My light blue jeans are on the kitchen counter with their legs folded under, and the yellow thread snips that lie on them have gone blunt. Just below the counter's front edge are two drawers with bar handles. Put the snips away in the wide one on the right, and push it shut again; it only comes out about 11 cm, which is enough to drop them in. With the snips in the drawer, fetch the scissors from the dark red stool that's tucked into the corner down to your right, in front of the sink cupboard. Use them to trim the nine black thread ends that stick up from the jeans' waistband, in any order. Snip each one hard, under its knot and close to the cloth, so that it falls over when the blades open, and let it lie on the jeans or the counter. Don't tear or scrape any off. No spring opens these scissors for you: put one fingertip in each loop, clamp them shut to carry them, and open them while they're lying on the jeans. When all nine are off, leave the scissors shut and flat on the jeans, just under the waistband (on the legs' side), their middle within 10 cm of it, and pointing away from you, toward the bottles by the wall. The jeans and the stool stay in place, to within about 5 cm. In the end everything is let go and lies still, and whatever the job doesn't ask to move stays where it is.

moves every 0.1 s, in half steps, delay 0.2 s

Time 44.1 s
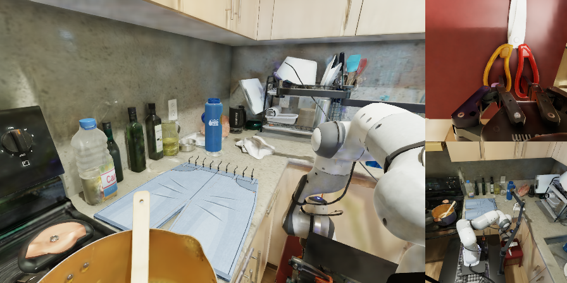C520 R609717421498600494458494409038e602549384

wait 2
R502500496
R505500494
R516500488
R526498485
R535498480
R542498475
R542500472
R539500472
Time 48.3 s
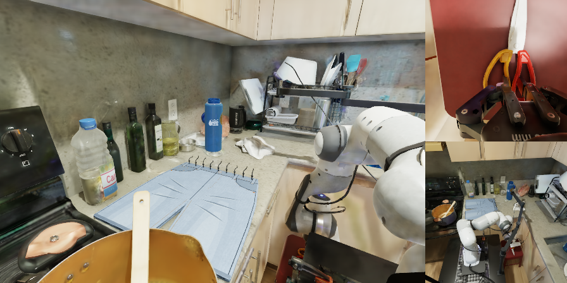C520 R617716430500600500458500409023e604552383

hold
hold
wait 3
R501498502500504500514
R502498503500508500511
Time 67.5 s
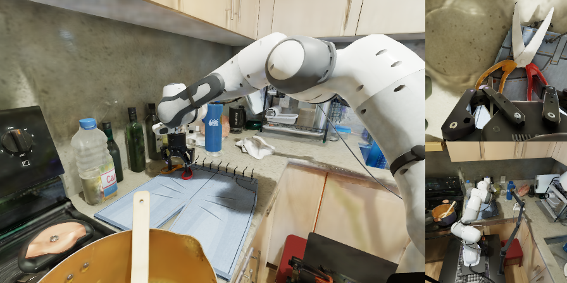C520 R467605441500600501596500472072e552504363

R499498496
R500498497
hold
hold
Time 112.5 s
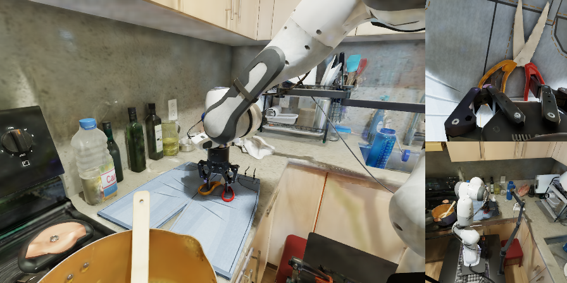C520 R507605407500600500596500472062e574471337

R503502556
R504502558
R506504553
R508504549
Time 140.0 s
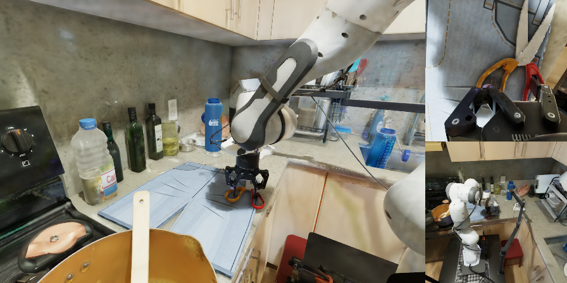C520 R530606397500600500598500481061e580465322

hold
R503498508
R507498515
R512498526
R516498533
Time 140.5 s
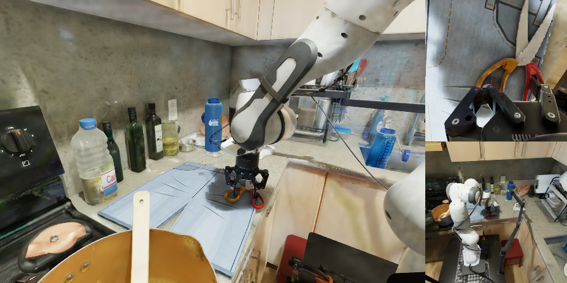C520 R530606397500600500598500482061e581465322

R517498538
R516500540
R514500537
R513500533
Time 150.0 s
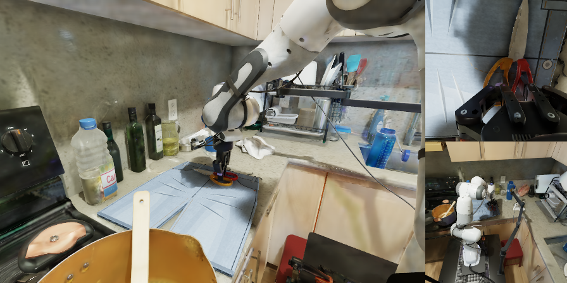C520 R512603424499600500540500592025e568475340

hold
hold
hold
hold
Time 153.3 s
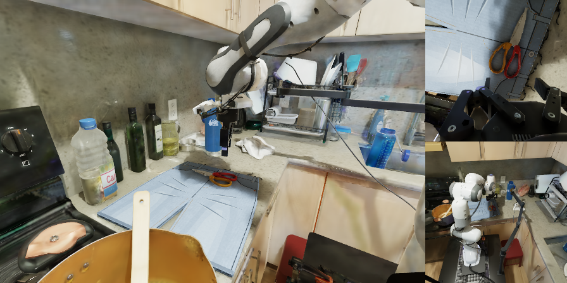C520 R515576422500600500521500598080e576467328

hold
hold
hold
hold
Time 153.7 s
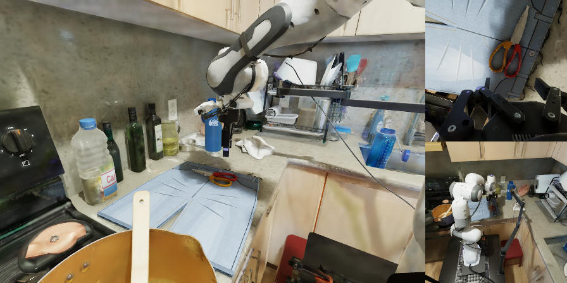C520 R516577422500600500519500598080e576467328

hold
hold
hold
hold
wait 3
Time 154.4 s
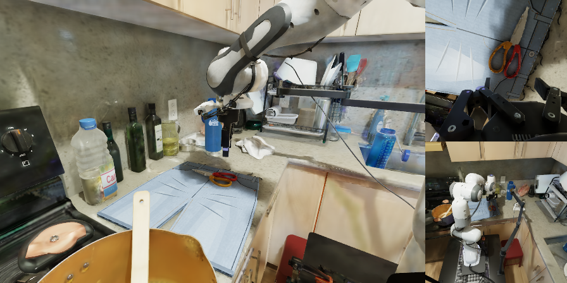C520 R516577422500600500519500598080e576467328

hold
hold
hold
hold
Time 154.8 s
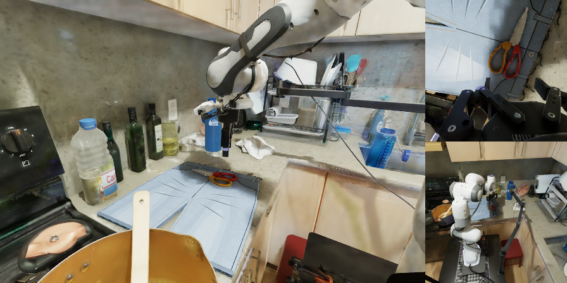C520 R516577422500600500519500598080e576467328

done
